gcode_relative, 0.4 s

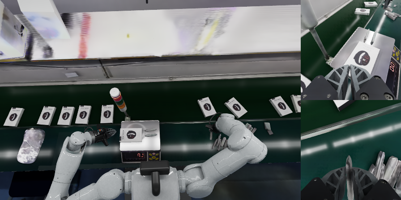R 302 -441 102, 4 0 -100, -30 -95 -2, 10. L 293 255 239, 35 -65 -67, -88 -47 0, 0. Camera 50 6 1267, 41 0 -91, -3 -100 -2

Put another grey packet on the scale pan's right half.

T1 G91 G1 X75.3 Y120.8 Z47.3 A-1.9 B-5.1 C26.6 S0.0
